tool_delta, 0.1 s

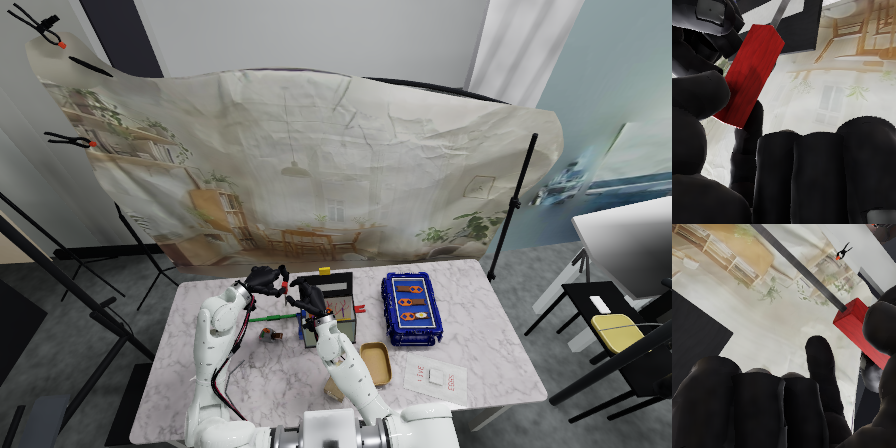R -180 950 600, -98 -19 12, -14 9 -99, 32, tips -19 -135 198, -7 -171 192, -30 -137 94, -13 -136 82, 2 -128 80. L -192 903 596, 78 63 -5, 14 -8 99, 16, tips -27 155 183, -18 167 177, -29 139 86, -18 136 76, 1 131 70. Camera 1337, -1 71 70, 100 2 0

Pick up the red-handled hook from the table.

R497500518500501499488t502498499i502503498 L500500500500500500484i500500500l500500500
